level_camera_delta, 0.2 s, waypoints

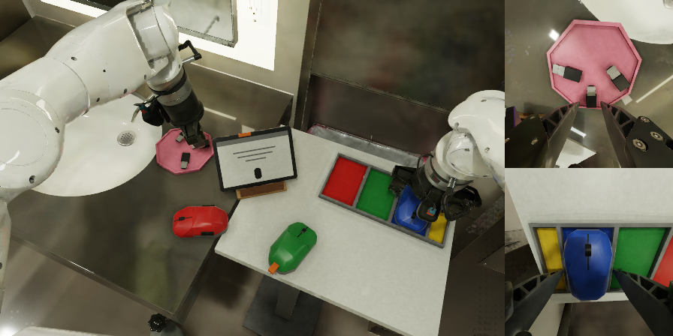R 340 670 375, 9 98 18, -90 0 44, 69. L -118 670 543, 20 98 6, -28 0 96, 37. Camera 705, 0 83 57, 100 0 0

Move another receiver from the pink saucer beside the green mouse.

R499489499500500500499 L501509502500500500499
